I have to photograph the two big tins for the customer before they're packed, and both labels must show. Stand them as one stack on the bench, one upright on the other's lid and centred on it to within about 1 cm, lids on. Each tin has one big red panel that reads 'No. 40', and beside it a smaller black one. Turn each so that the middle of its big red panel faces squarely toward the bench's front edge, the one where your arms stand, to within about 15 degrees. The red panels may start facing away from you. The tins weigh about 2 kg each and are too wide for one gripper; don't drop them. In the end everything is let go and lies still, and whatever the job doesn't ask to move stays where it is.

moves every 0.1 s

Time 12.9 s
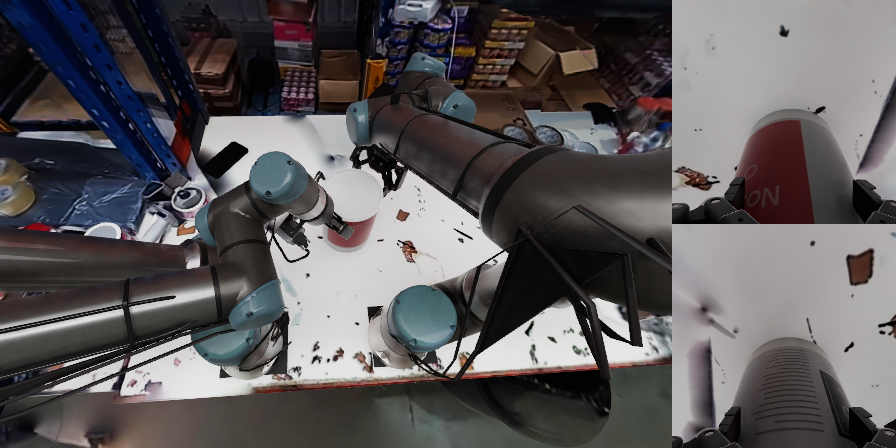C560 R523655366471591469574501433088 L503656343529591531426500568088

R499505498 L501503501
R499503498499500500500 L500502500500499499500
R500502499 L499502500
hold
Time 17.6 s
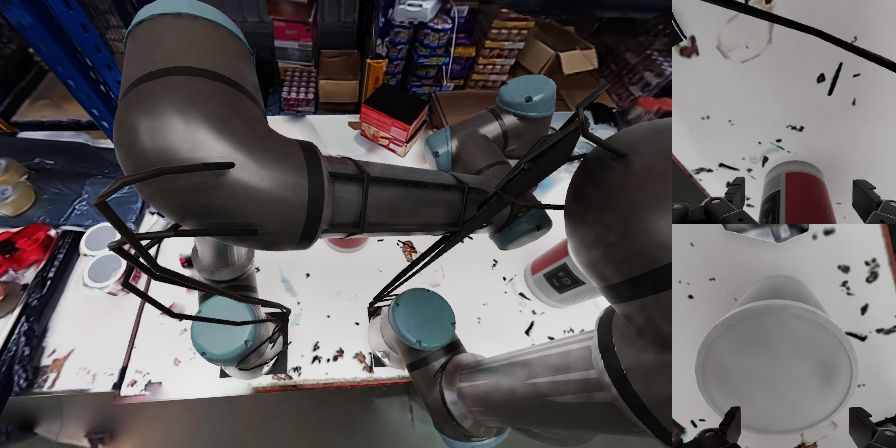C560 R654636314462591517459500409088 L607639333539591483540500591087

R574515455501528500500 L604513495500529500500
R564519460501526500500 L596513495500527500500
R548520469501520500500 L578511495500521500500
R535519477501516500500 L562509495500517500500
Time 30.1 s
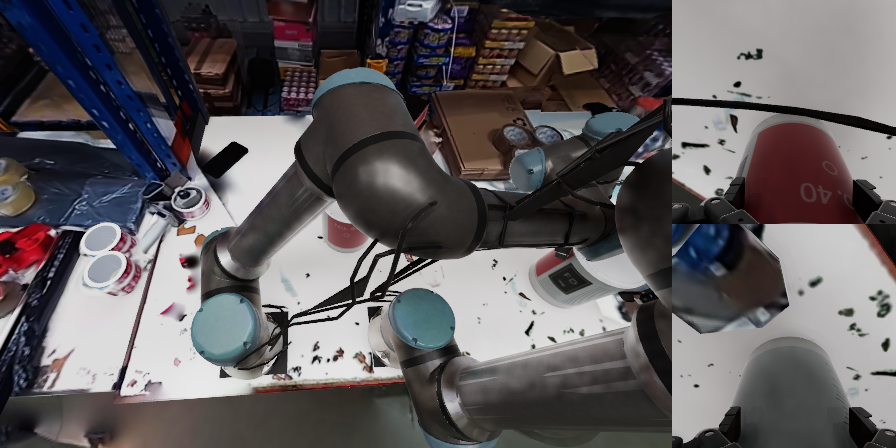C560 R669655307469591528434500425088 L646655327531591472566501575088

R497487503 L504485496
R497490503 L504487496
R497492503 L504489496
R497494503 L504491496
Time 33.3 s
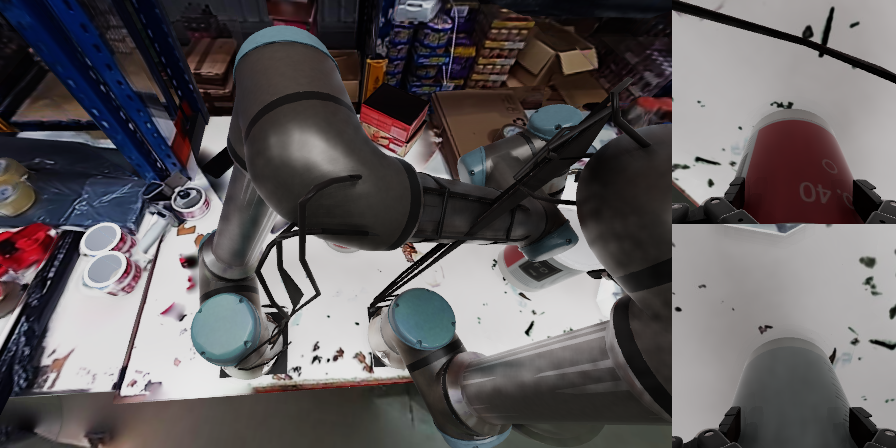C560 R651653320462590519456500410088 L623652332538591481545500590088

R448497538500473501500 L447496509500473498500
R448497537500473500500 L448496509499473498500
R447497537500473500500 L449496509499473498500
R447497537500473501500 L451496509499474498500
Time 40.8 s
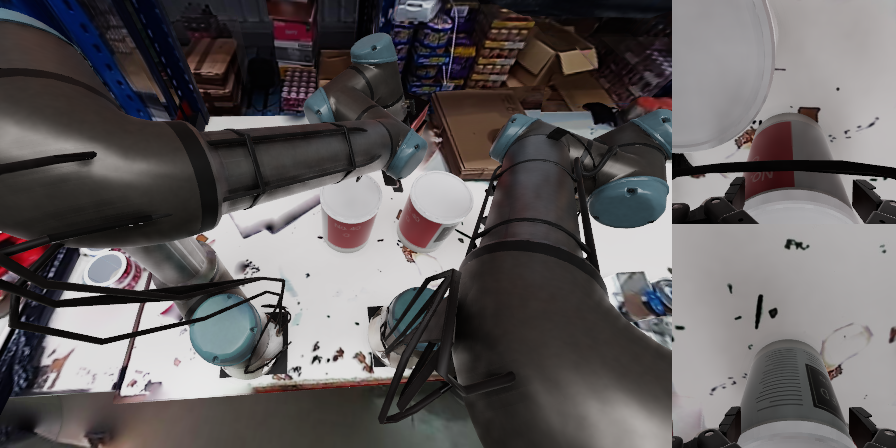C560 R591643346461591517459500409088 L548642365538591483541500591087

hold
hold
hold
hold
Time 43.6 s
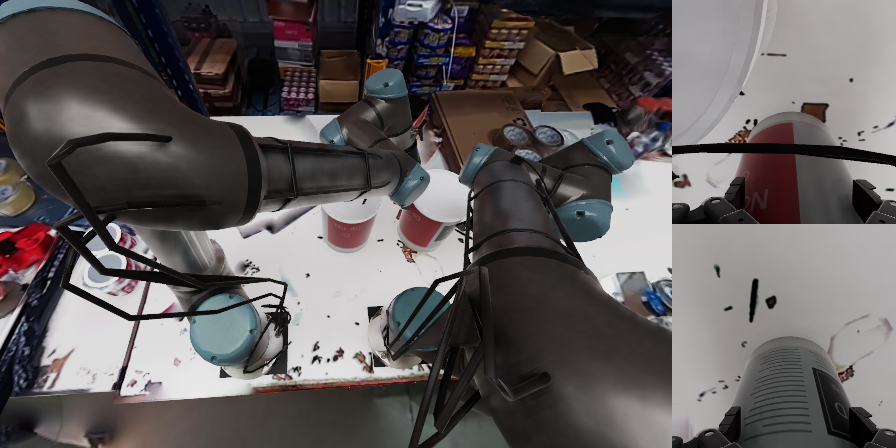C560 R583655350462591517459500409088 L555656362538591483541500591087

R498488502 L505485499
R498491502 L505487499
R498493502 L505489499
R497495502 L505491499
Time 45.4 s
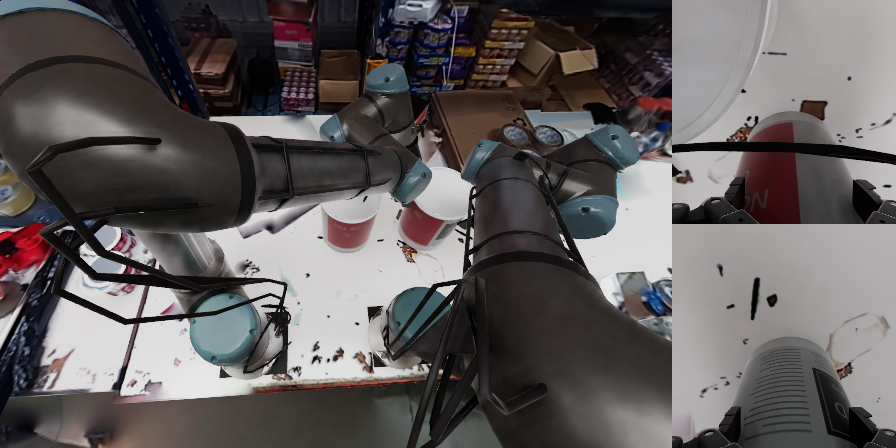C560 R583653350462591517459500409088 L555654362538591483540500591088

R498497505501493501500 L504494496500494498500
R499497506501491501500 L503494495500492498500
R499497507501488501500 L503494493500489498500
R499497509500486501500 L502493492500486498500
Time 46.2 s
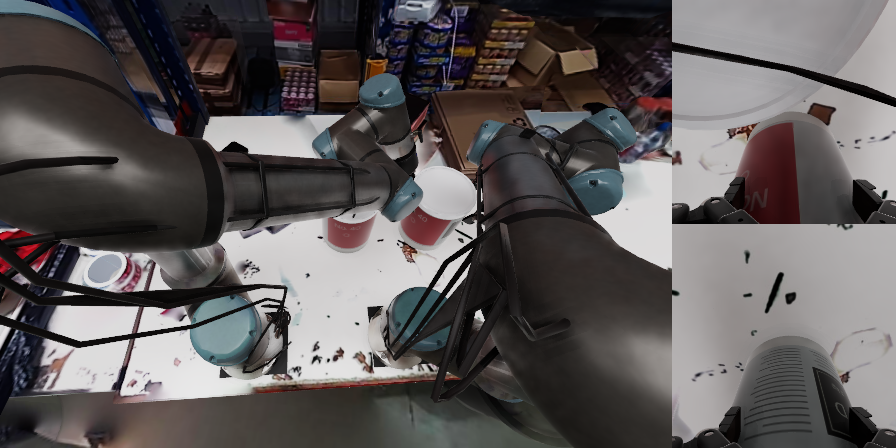C560 R584652353459591508482501402088 L554653358541591492518500598088

R498499515500471501500 L504493485501471498500
R497499516499470501500 L505493485500470498500
R496499516499469501500 L506493485500469498500
R495499516499469502500 L507493485501469497500
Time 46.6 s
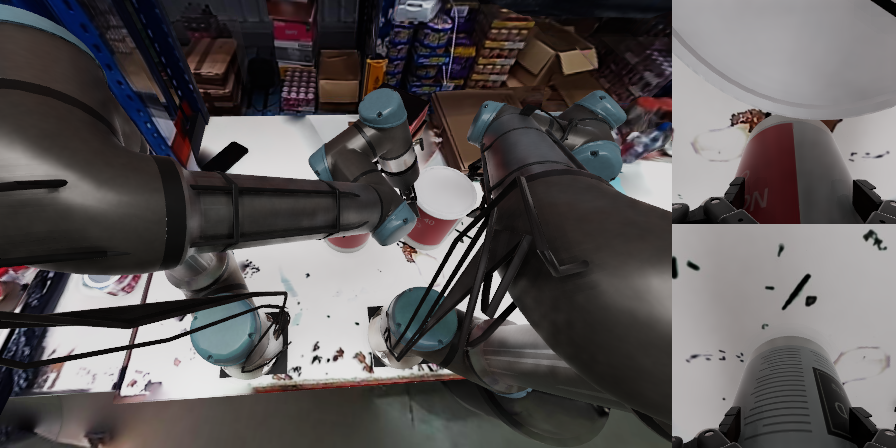C560 R585652357458591498506500400088 L554653355542591502494500600088

R494500515499469502500 L508493485501469497500
R493500514499469502500 L508493486501469497500
R492500513499470501500 L509493487501470497500
R491500512499471501500 L509493488501471498500
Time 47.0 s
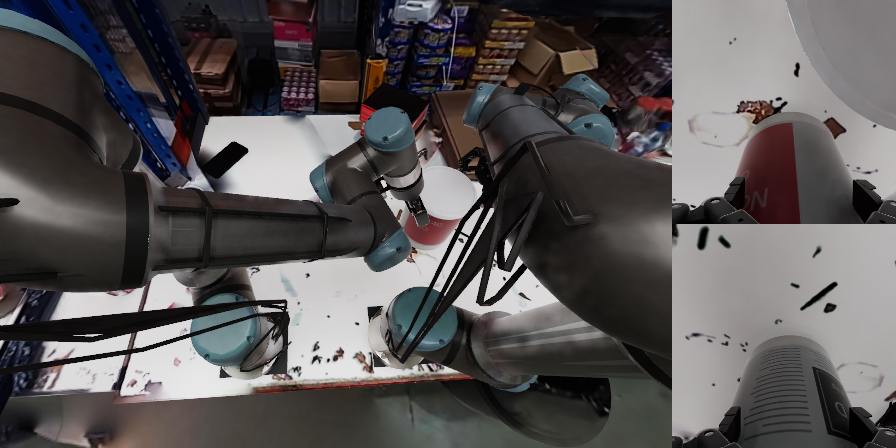C560 R584652361460591487531500405088 L555653351540591513469500595088

R491500510499474501500 L509493490501474498500
R491500508499477501500 L509493491501476498500
R492500506499480501500 L508493493501480498500
R492500504499483501500 L508494495501483498500
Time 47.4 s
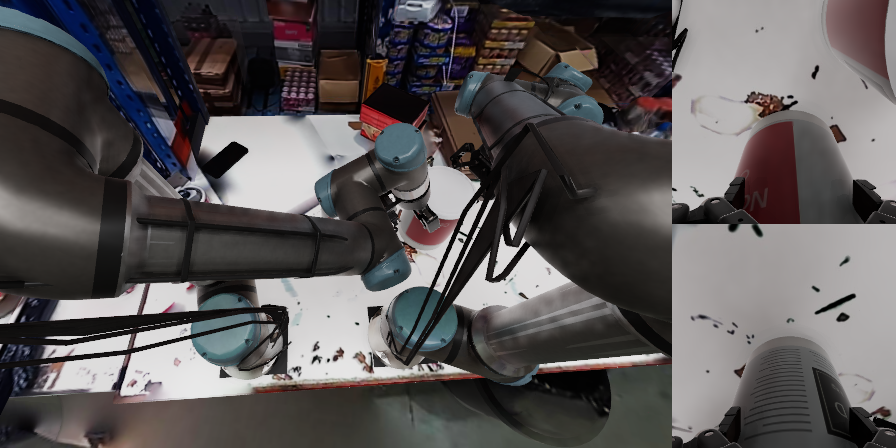C560 R583652364463591479550500413088 L556653348537591521450500587088

R493500503499487501500 L507494497501487498500
R494500501499490501500 L506495499501490498500
R495500499499494501500 L505495500501493498500
R496500498499496501500 L504494501501495498500
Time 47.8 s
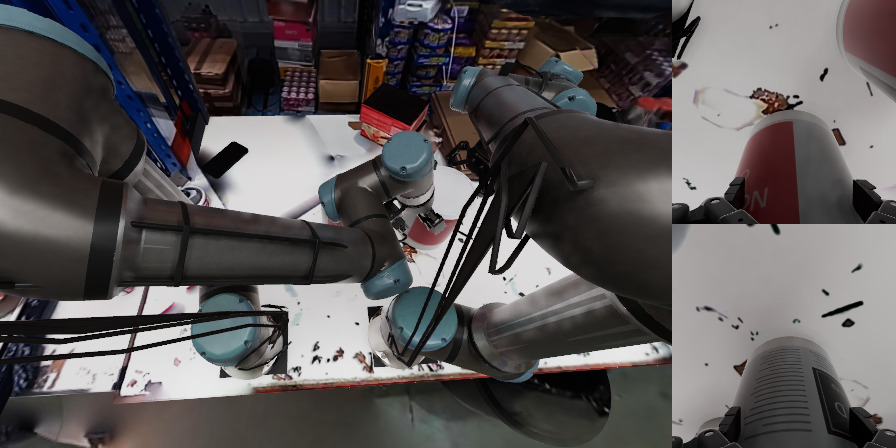C560 R582652365465591476557500418088 L557653347535591524443500582088

R496500497 L504494502501497499500
R497499497 L504495503
R497499497 L503495503
R497499497 L504494503
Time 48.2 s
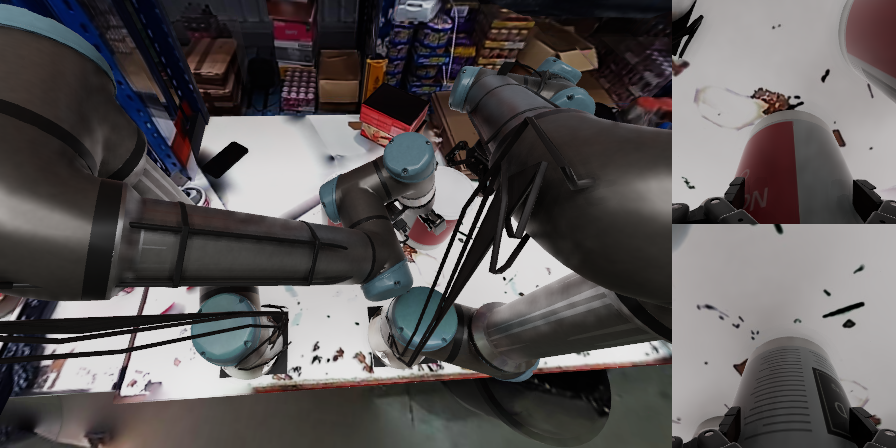C560 R582652365466591476559500419088 L557653347534591524442500581088

R497500497 L504494503
R497500497 L504494503
R497500497 L504494503
R497500497 L504494503
R497500497 L504494503
R497500497 L504494503
R497500497 L504494503
R497497497 L503492503
R497495498 L503490503
R495490498 L501485504
R494485499 L500481504
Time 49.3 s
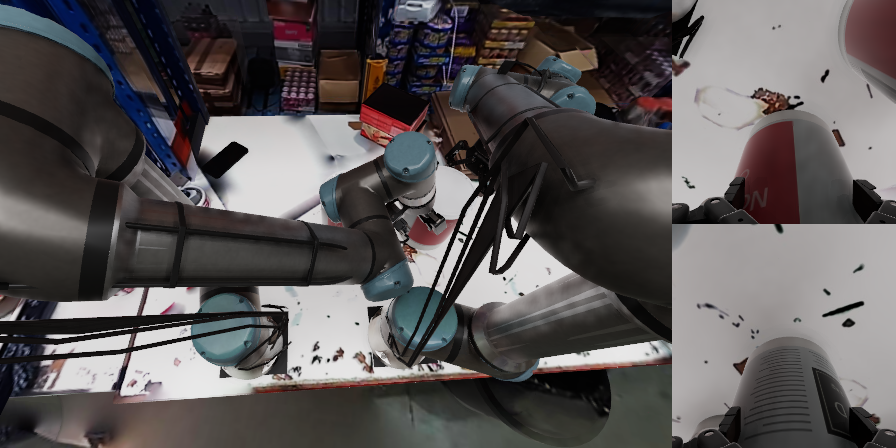C560 R582652365466591475559500419088 L557652346534591525442500581088

R493478500 L499474505
R491473500 L497468506
R490466500 L495461506
R488461501 L494456506
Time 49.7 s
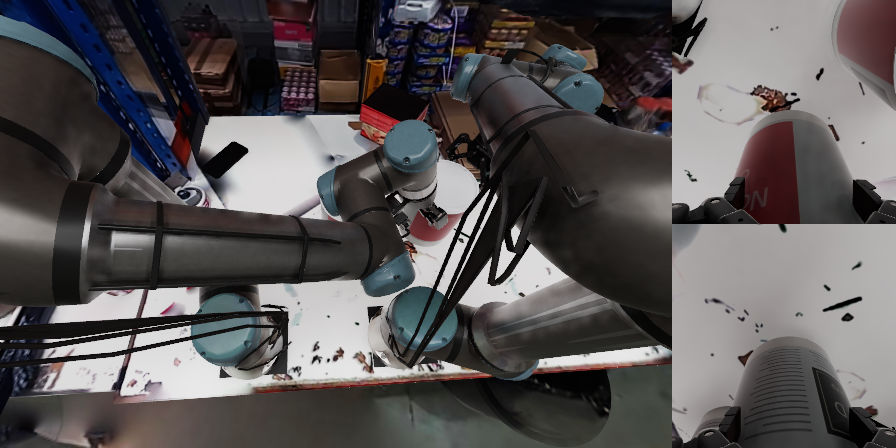C560 R580646366466591475559500419088 L556646347534591525441500581088

R487454501 L492449507
R486449502 L491444507
R485445502 L490440507
R485443502 L490438508
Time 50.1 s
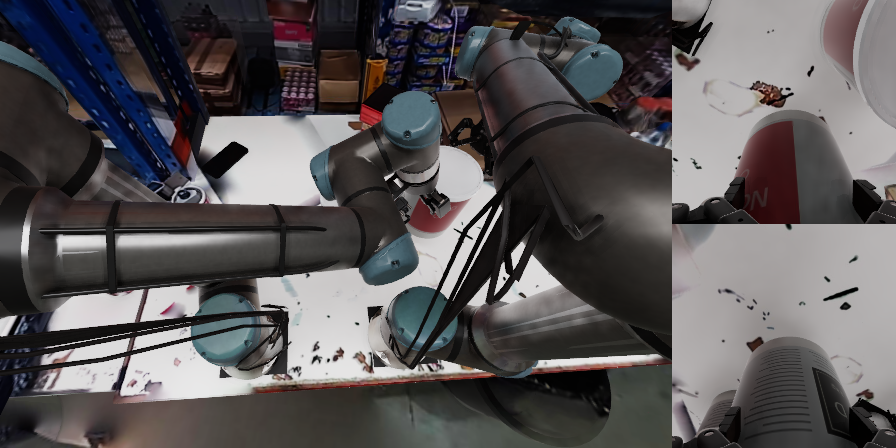C560 R578634367466591475559500419088 L553635348534591525441500581088

R485442502 L490437507
R485441502 L490437507
R486442502 L491438507
R486443501 L491439506
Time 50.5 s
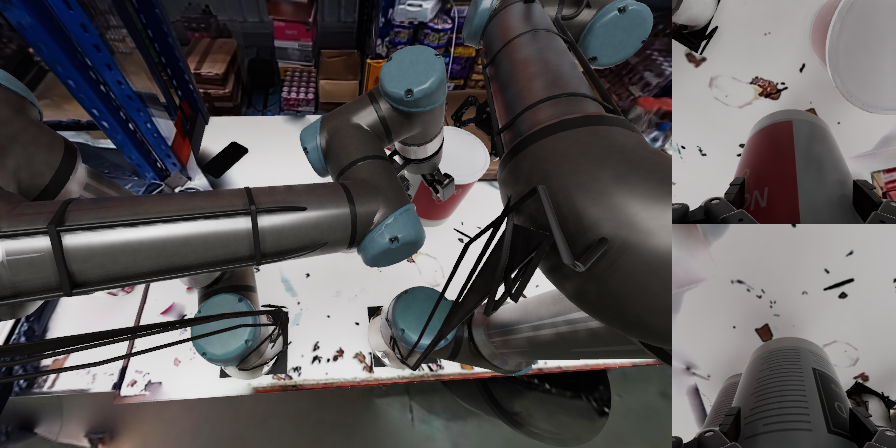C560 R575621368466591475559500419088 L550621349534591525441500581088

R486446501 L491442505
R486448500 L491444505
R484451499 L489447503
R482454498 L487450502
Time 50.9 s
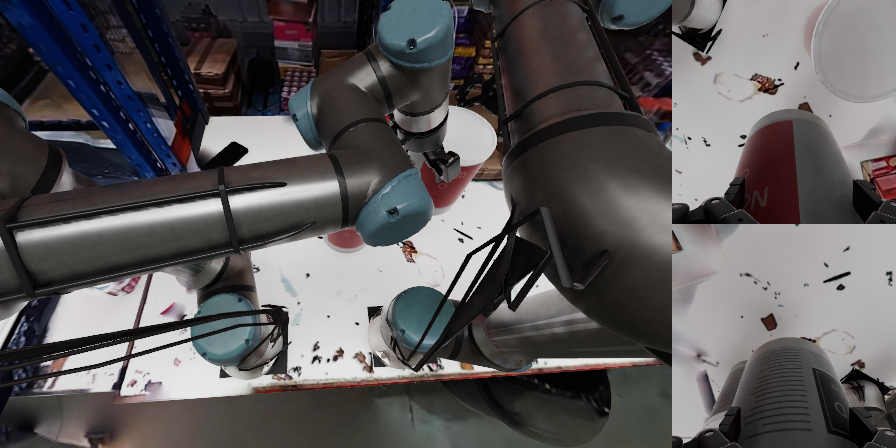C560 R573610368466591475559500419088 L548610350534591525441500581088

R477459497 L482455501
R473463496 L478460500
R468470495 L472467500
R463475495 L468473499
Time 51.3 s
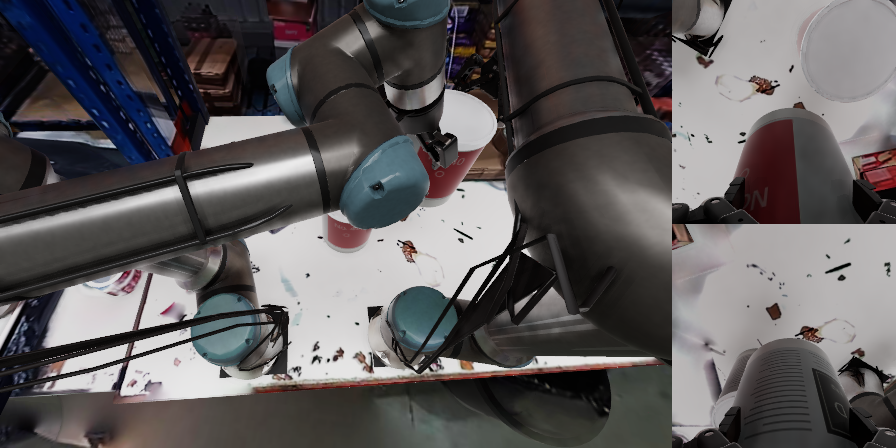C560 R567600368466591475559500419088 L542600350534591525441500581088

R459482494 L464481498
R456488494 L461486498
R453494494 L458493497
R450500493 L455499497
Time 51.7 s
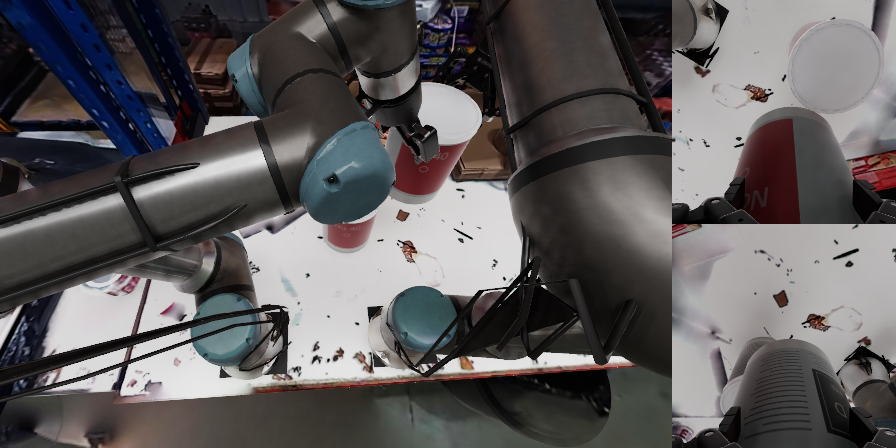C560 R559597368466591475559500419088 L534597349535590525441500581088

R448504493 L452503496
R445507493 L450506496
R443508492 L448508496
R442510492 L447509496
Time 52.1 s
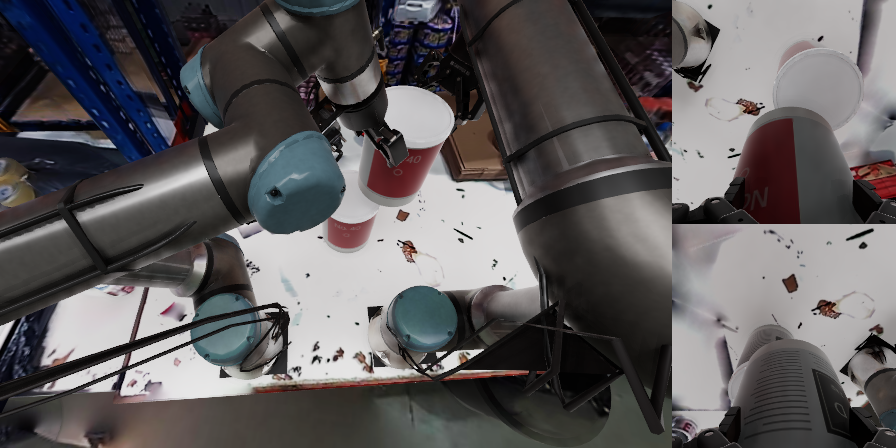C560 R545599366466591475559500419088 L521599348535590525441500581088

R444510493 L448509496
R446509493 L450509496
R451508493 L456508496
R456507494 L461507496
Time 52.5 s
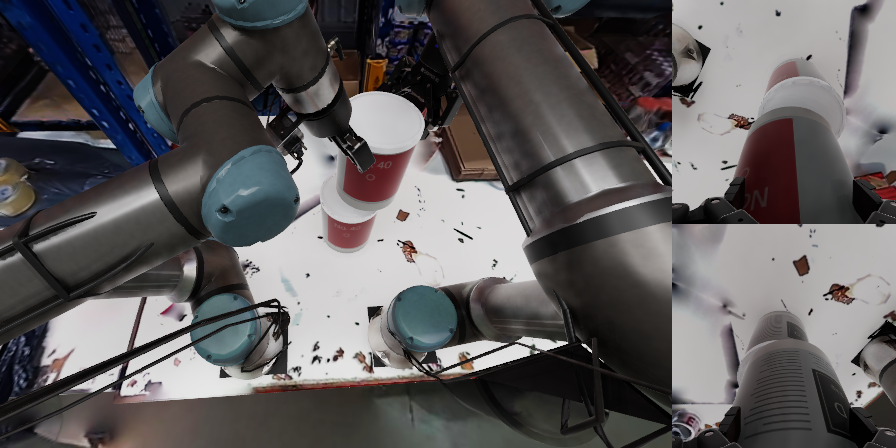C560 R533602365466591475559500419088 L509601347535590525441500581088

R464505494 L469505497
R471504495 L475504498
R479502496 L484502499
R486500497 L491500500
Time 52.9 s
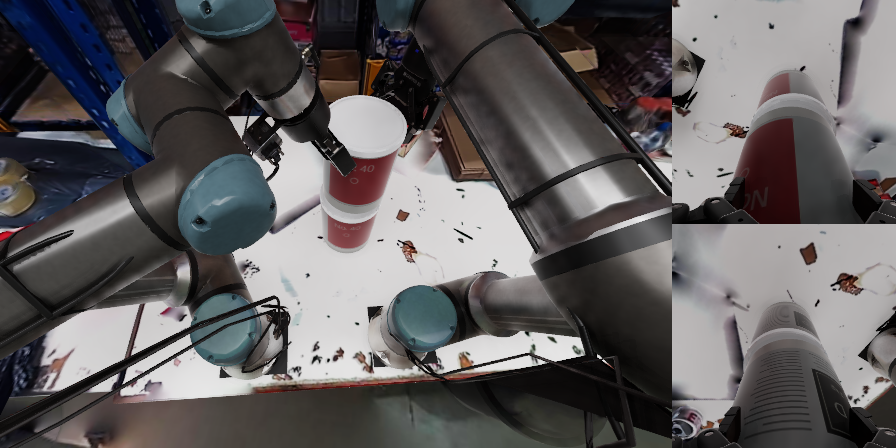C560 R527603364466591475559500419088 L502603346535590525441500581088

R491499498 L496499500
R494498498 L498498501
R495498498 L500498501
R496498498 L500498501
R496498498 L501498501
R496498498 L501498501
R497498498 L501498501
R497498498 L501498501
R497498498 L501498501
R497498498 L501497501
R497498498 L501497501
R497498498 L501497501
R497498498 L501497501
R496500498 L502499501
R496502498 L502500502
R496505498 L502503502
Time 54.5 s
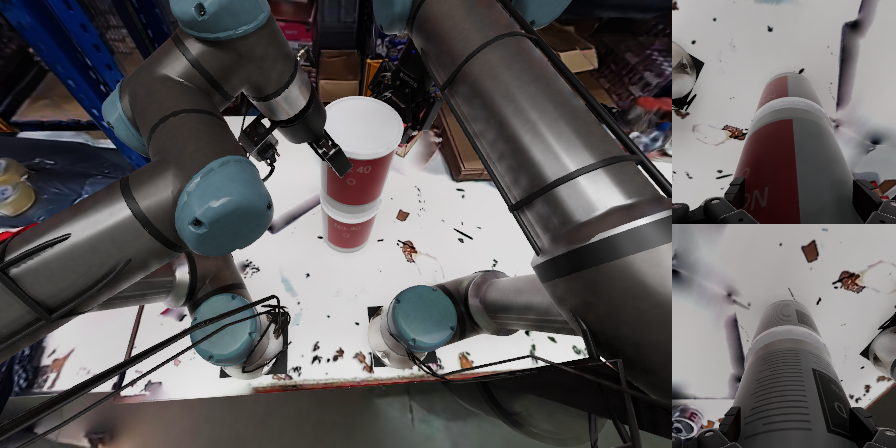C560 R525604364466591475559500419088 L501604346535590525441500581088

R496507499 L502506503
R496508499 L502507503
R497509498 L502508502
R497508498 L502507502
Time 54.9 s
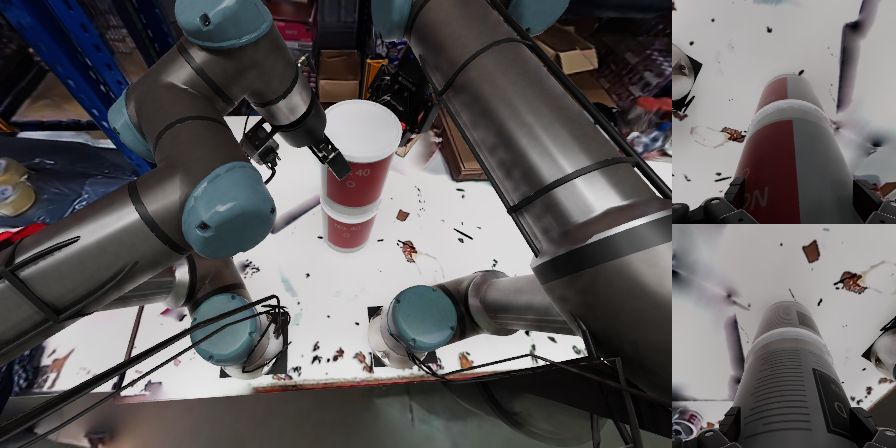C560 R525605364466591475559500419088 L501606346534591525441500581088

R497507498 L502505502
R497505498 L502504501
R498504498 L501503501
R499502498 L501502501
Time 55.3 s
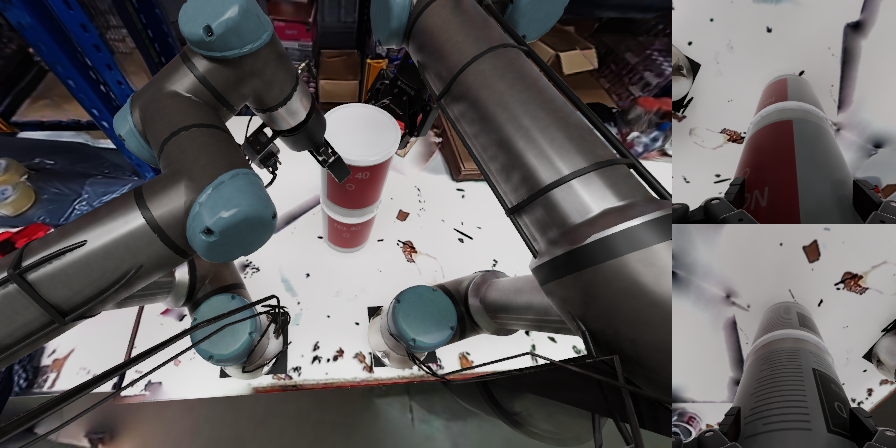C560 R525608364466591475559500419088 L501608346534591525441500581088

R499501499 L500501500500500500500
hold
hold
hold
hold
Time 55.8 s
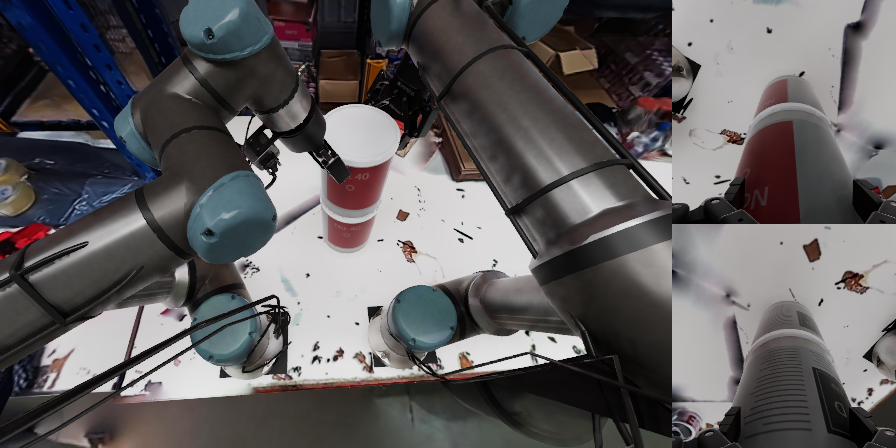C560 R525608364466591475559500419088 L501608346534591525441500581088

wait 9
R502500500 L499499500
R504500501 L497500498
R507499504501500499500 L493499496
R511499507501500498500 L490498493
R514490510503500495500 L486491490
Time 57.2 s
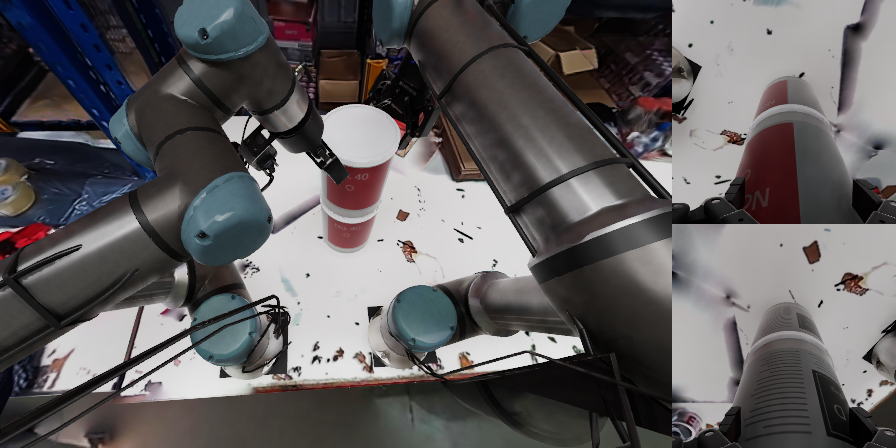C560 R526608365466591476559500419088 L500608345535591525441500581087

R517483512504501493500 L484483489
R516470512505501492500 L484470489
R515459511505501492500 L486458490
R518457511506501491500 L483456488
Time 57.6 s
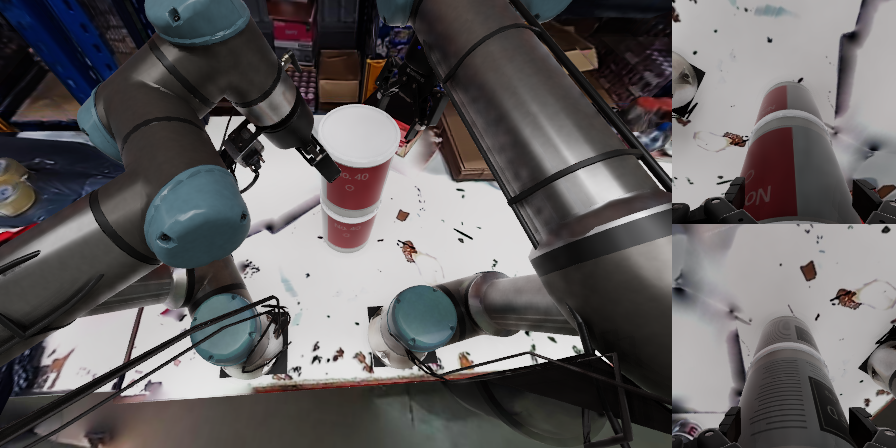C560 R530602367471594479559500419088 L496602343534591525441500581087

R520457510507500490500 L480456486
R519472511506500492500 L482471487
R516487512505500493500 L484486489
R511496510503500496500 L489495492
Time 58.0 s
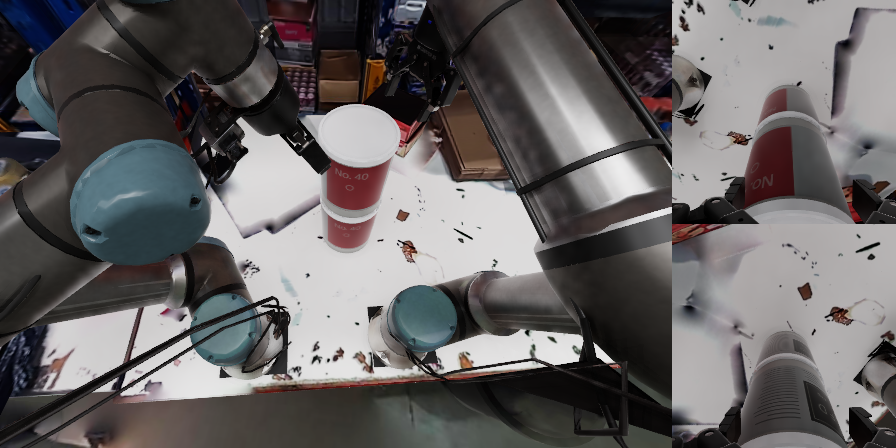C560 R534594370478596484559500419088 L492594340534591525441500581087

R507500507502500497500 L493500495
R504501505 L496501497
R502501503 L498501499
R501500502
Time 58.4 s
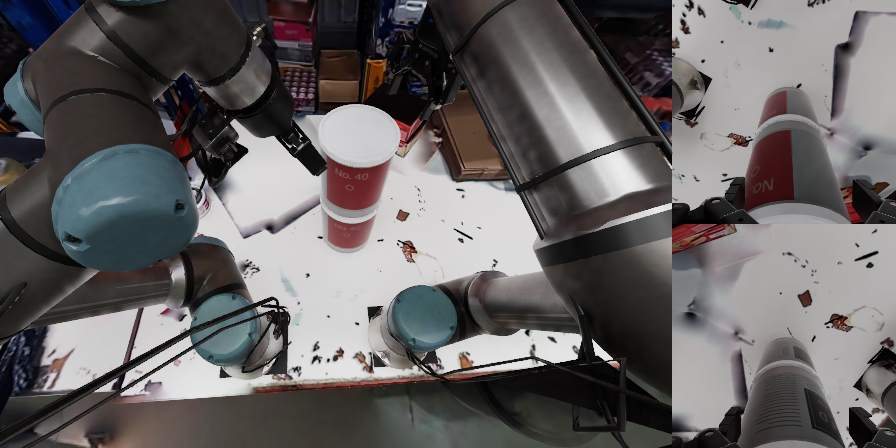C560 R536594371480597485559500419088 L491594339535591525441500581087

hold
hold
hold
hold
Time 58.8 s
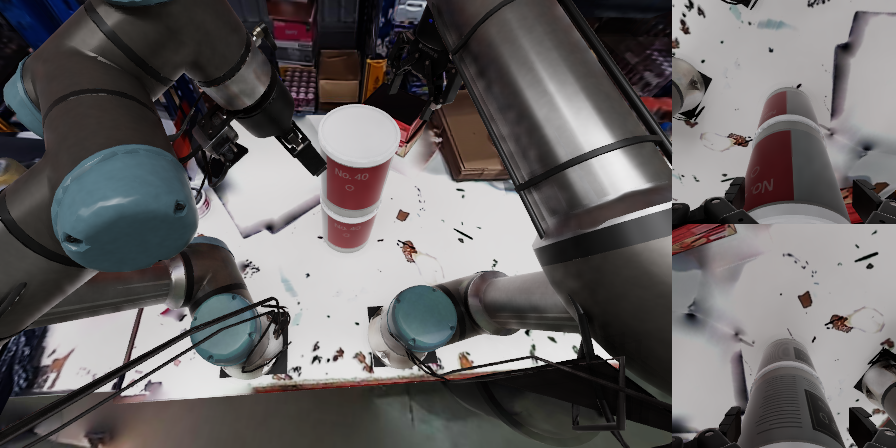C560 R536594371480597485559500419088 L491594339534591525441500581087

hold
hold
hold
hold
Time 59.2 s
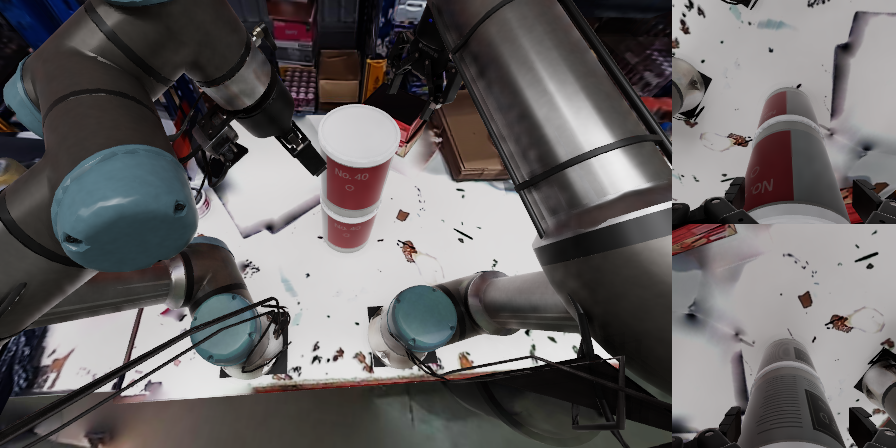C560 R536594372480597485559500419088 L491594339534591525441500581087

hold
hold
hold
hold
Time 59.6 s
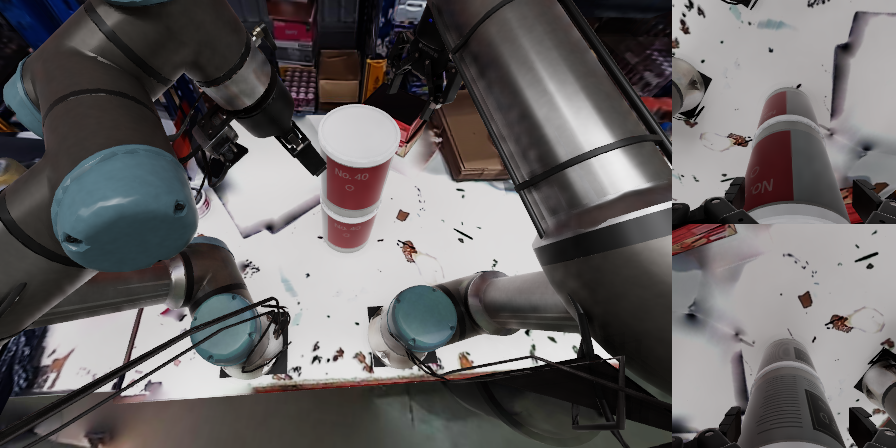C560 R536594372480597485559500419088 L491594339534591525441500581087

done
